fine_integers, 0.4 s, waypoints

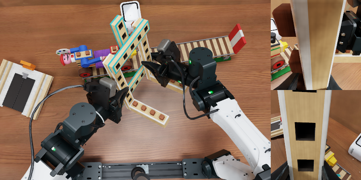R 332 -21 267, 53 80 -29, 82 -56 -6, 31. L 232 61 284, 74 -60 -30, -53 -80 29, 27. Camera 22 33 910, 31 -2 -95, -3 -100 1
33206,-2077,26653,-19035,-9492,-13693,3105,23196,6095,28403,21288,-4004,13983,2652

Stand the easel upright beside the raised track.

33243,-2049,26701,-18992,-9487,-13733,5790,23206,6188,28411,21332,-4017,13949,0
